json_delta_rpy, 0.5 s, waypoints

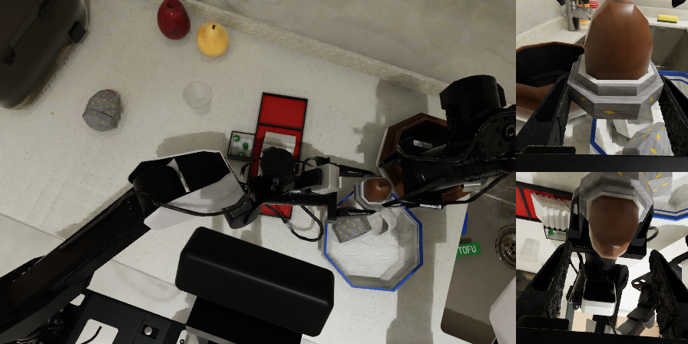R 366 -155 198, -11 38 -92, -95 -30 -1, 61. L 364 -150 130, 26 -96 6, -96 -26 1, 64. Camera 156 0 781, 27 8 -96, 32 -95 1

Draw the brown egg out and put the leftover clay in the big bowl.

{"right": {"position": {"x": -3.5, "y": 5.1, "z": -20.2}, "rotation": {"roll": 0.0, "pitch": 1.0, "yaw": -0.4}, "grip": 0.59}, "left": {"position": {"x": -1.0, "y": -1.0, "z": -2.0}, "grip": 0.49}}
